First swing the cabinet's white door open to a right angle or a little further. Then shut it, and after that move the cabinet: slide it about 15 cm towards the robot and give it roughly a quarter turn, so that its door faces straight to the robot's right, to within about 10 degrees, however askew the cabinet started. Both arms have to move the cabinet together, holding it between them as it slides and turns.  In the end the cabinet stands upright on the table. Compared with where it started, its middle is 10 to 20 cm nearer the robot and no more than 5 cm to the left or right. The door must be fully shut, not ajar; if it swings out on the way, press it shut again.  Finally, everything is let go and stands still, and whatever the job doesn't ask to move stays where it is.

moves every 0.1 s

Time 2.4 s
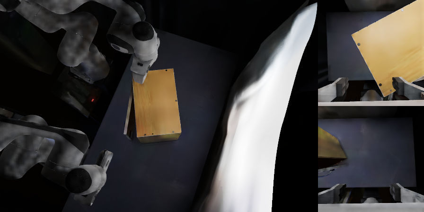C575 R440752241500600502464502407079e332666281 L485749357501600501463501407078e376666398

R504501510500494500500
R507501521500487500500
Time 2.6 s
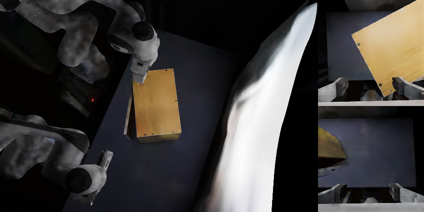C575 R440752241500600502464502407077e332666281 L485749357501600501463501407078e376666398

R514502541500475500500
R519503557500465499500
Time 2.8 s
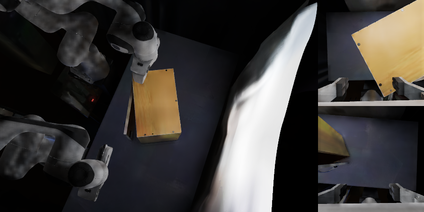C575 R442752247499600501477501403077e332666279 L485749357501600501463501407078e376666398

R524505570500458499500
R527506576500454499500
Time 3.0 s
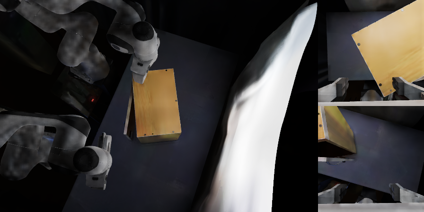C575 R444752255500600501492501400077e331665277 L485749357501600501463501407078e376666398

R528507577500452500500
R529507577500451500500
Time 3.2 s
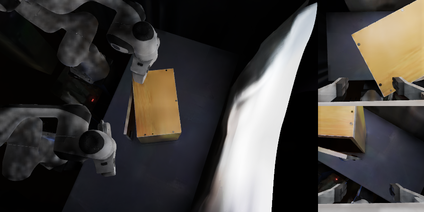C575 R448752269500600499522499403077e334664273 L485749357501600501463501407078e376666398

R529508573501453501500
R529508570501456501500
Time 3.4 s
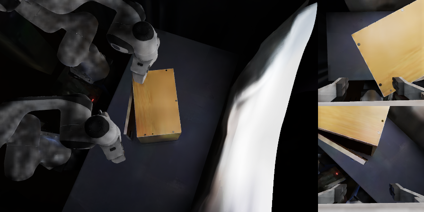C575 R451752278501600499540499408077e337663271 L485749357501600501463501407078e376666398

R525508556501465501500
R521507543501472501500
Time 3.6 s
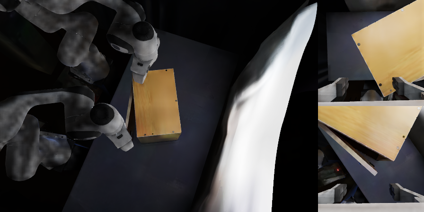C575 R454753287501600499557498418077e342661270 L485749357501600501463501407078e376666398

R514506526501483501500
R509504514501490501500
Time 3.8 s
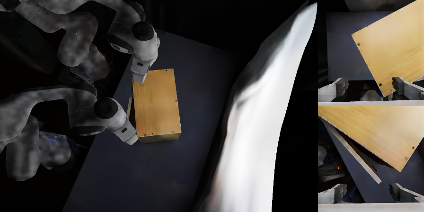C575 R456754292500600499566499425077e346660270 L485749357501600501463501407078e376666398

R506503506501495501500
R504502504501497501500
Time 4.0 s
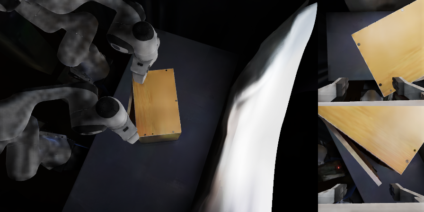C575 R457754293500600499568499426077e347660270 L485749357501600501463501407078e376666398

R503502503
R502502503
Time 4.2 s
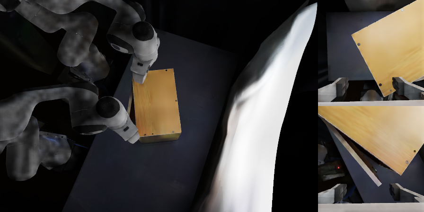C575 R457754293500600499568499427077e348660270 L485749357501600501463501407078e376666398

R501502503
R501502502
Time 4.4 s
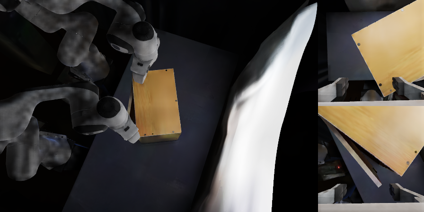C575 R457754293500600499569500427077e348660270 L485749357501600501463501407078e376666398

R501501502
hold
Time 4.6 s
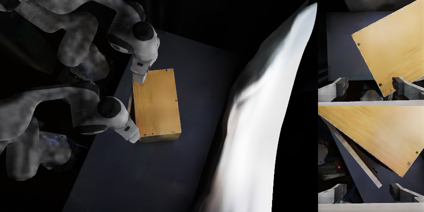C575 R458755293499600499569500428077e349660270 L485749357501600501463501407078e376666398

hold
hold
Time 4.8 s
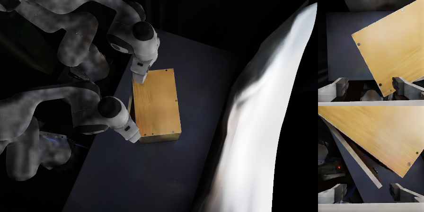C575 R458755294499600500569500428077e349660270 L485749357501600501463501407078e376666398

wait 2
R498514503 L502500501500497500500
R498529507500499499500 L504501501500495500500
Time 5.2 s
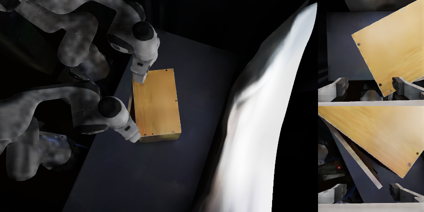C575 R458755294500600500569500428077e350660271 L485749357501600501464501407078e376666398

R497537507 L509502503500490500500
R496539504 L513503504500485500500
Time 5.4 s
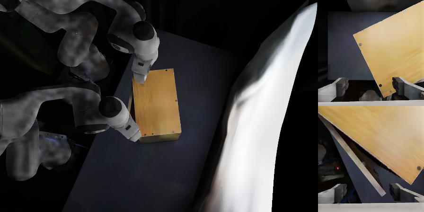C575 R458761295500600500570500429077e352659271 L486749357501600500468501405078e376665397

R496531501 L518504505500480500500
R497522500 L521505505500476501500
